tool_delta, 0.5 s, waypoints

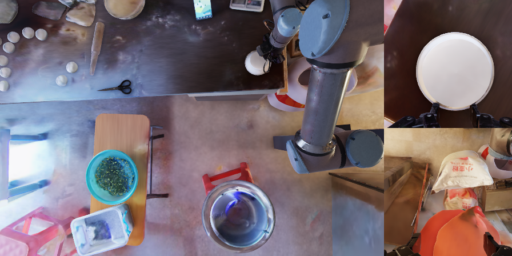R 1057 403 269, -5 88 47, -100 -1 -8, 87. L 238 1068 377, 0 100 -1, -48 1 88, 45. Camera 1092, -11 99 4, 99 11 0

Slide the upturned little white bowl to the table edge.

R500500500500500500501 L541501498500500500499
